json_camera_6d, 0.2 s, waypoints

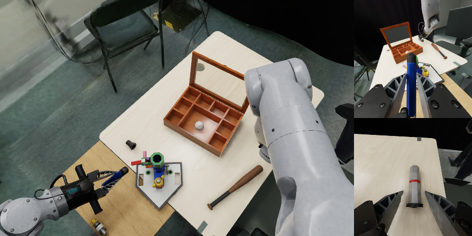R 396 44 971, 38 -16 91, 83 49 -26, 46. L -183 176 734, 73 -26 64, 50 83 -24, 20. Camera 902, 0 -47 -88
{"right": {"position": [0.396, 0.044, 0.971], "rotation": [0.403, -0.856, -0.324, 0.831, 0.491, -0.261], "gripper": 0.046}, "left": {"position": [-0.183, 0.176, 0.734], "rotation": [0.469, -0.492, -0.733, 0.503, 0.831, -0.236], "gripper": 0.020}}

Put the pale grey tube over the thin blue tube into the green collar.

{"right": {"position": [0.399, 0.045, 0.977], "rotation": [0.404, -0.856, -0.322, 0.831, 0.491, -0.263], "gripper": 0.046}, "left": {"position": [-0.183, 0.176, 0.734], "rotation": [0.470, -0.492, -0.733, 0.504, 0.831, -0.235], "gripper": 0.000}}
